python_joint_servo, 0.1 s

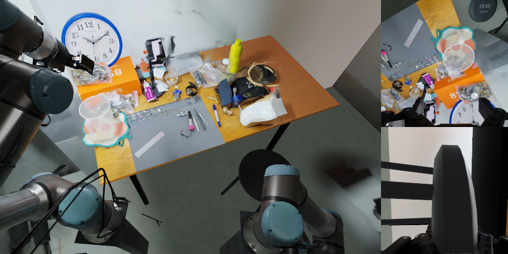R joints -13 45 45 -264 36 86, 306 -538 -401, 92 39 6, -6 -2 100, 62. L joints 72 -127 111 -102 -82 -15, 367 364 432, 48 -1 -88, 2 100 0, 88. Camera -158 -27 927, 56 3 -83, 7 -100 2
right.servo_j([-0.225, 0.779, 0.787, -4.615, 0.629, 1.495])
right.gripper.move(0.062)
left.servo_j([1.252, -2.219, 1.944, -1.778, -1.431, -0.261])
left.gripper.move(0.088)

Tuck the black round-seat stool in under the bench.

right.servo_j([-0.171, 0.733, 0.875, -4.653, 0.583, 1.490])
right.gripper.move(0.021)
